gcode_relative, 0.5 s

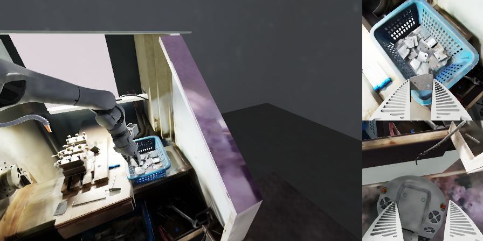R 200 -63 -207, 20 6 -98, 26 -97 0, 119. L 616 276 72, 25 -2 -97, -29 -96 -6, 52. Base. Camera 53 26 647, 87 0 -50, -1 -100 -1

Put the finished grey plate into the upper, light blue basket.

T2 G91 G1 X24.9 Y-13.3 Z-1.8 A1.0 B-1.9 C-4.1 S39.0
